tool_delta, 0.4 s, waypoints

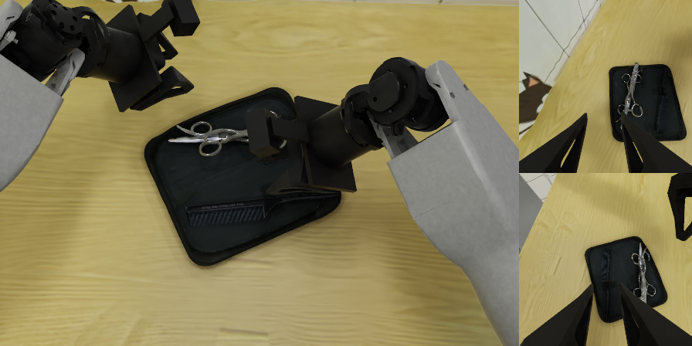R 17 872 310, -62 77 -10, -14 2 99, 37. L -101 879 444, 57 79 22, 37 0 -93, 48. Camera 1003, 0 94 34, 100 0 0

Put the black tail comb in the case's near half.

R510499494501502498501 L500500500500500500502
